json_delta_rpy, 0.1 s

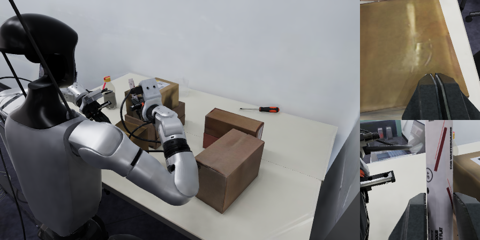R 264 -6 240, 37 93 -4, 93 -37 -3, 15. L 198 58 154, -5 -88 -46, -100 8 -5, 0. Camera -273 -499 595, 73 46 -51, 53 -85 1

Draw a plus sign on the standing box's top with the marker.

{"right": {"position": {"x": -0.2, "y": 2.5, "z": -0.3}, "rotation": {"roll": 1.0, "pitch": -0.2, "yaw": 0.3}, "grip": 0.00}}
